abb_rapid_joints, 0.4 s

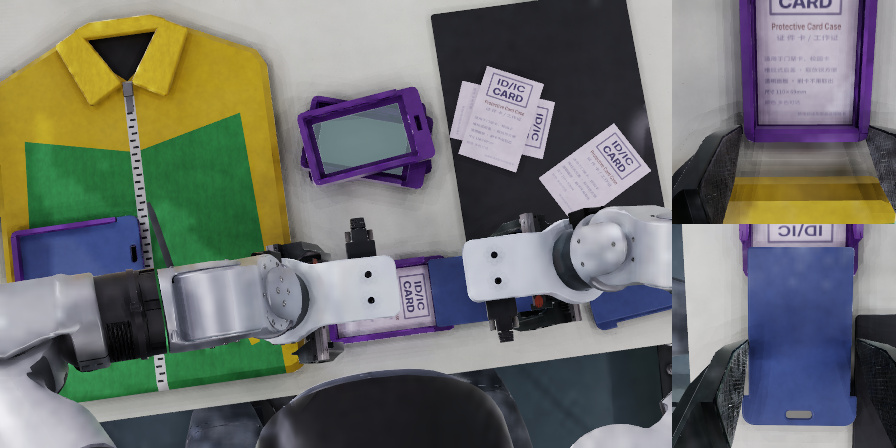R joints -79 -73 124 -16 43 3 15, 169 -137 21, -1 45 -89, 100 -1 -1, 59. L joints -63 40 -81 -24 -51 62 -6, 170 9 18, 0 -34 -94, -100 1 0, 66. Camera 93 17 987, 15 -2 -99, -14 -99 0
T_ROB_R: MoveAbsJ [-79.4,-73.4,123.9,-16.2,42.6,2.5,14.7], vmax, fine, tool0;
T_ROB_R: g_MoveTo 59.0;
T_ROB_L: MoveAbsJ [-62.9,39.9,-80.7,-23.7,-51.2,61.6,-5.8], vmax, fine, tool0;
T_ROB_L: g_MoveTo 66.2;

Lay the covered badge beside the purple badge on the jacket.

T_ROB_R: MoveAbsJ [-79.7,-71.1,123.2,-17.9,44.1,5.3,13.0], vmax, fine, tool0;
T_ROB_R: g_MoveTo 47.5;
T_ROB_L: g_MoveTo 51.7;
